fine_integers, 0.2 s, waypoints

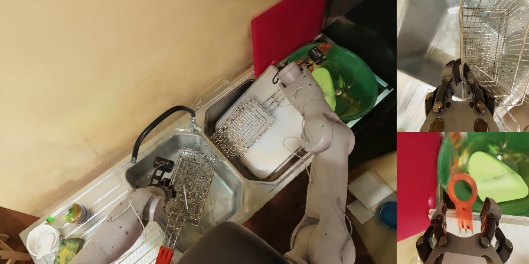R 461 -791 246, 18 -67 -72, -98 -3 -21, 83. L 437 -68 204, 19 -44 -88, -83 -55 9, 3. Camera 169 12 1305, 31 -25 -91, -63 -78 0
46055,-79078,24587,18034,-18948,9342,8336,43696,-6839,20365,24612,-12842,5560,264

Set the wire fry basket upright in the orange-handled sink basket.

46175,-79615,23784,18054,-18948,9337,8474,43471,-6998,18722,24569,-12840,5520,0
